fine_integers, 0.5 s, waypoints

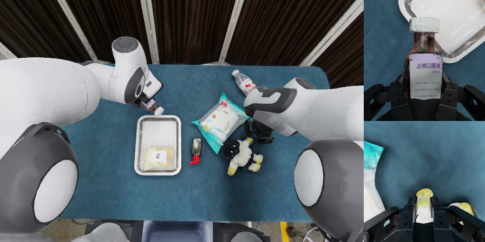R 418 -279 30, -26 23 -94, -65 -76 0, 19. L 544 169 94, 0 0 -100, -80 60 0, 50. Camera 161 0 868, 36 1 -93, 6 -100 1
41830,-27898,2994,-27909,10356,5004,1920,54419,16885,9385,14119,-28041,17,4992

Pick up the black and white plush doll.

41830,-27879,5260,-27984,10380,4978,0,49132,13954,9421,19160,-24865,-51,1051
